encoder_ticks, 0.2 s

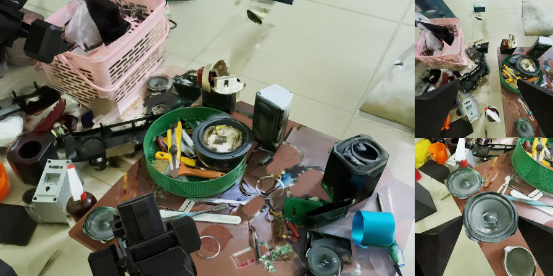R joints 57 91 45 -1 0 0, 217 26 64, 37 57 -73, 84 -54 1, 76. L joints -2 76 96 -63 -1 -2, 341 305 345, 73 0 -68, 1 -100 0, 86. Camera -63 -294 769, 59 37 -72, 53 -85 0
2699,3088,2556,2041,2052,2045,76,2028,2912,3137,1331,2031,2031,86

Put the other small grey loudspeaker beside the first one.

2699,3115,2536,2085,2051,2046,53,2028,2912,3137,1331,2031,2031,86
